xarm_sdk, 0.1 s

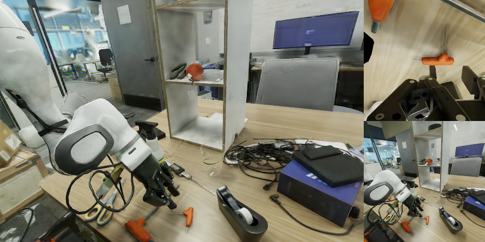R 403 -79 67, 21 -46 -86, 92 40 2, 38. Camera 125 -341 486, 73 54 -42, 56 -82 -8
arm.set_servo_cartesian([402.5, -79.1, 66.5, 179.0, 30.2, 113.1])
arm.set_gripper_position(381)

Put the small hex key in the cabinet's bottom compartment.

arm.set_servo_cartesian([400.5, -77.6, 65.4, 180.3, 30.2, 112.9])
arm.set_gripper_position(380)
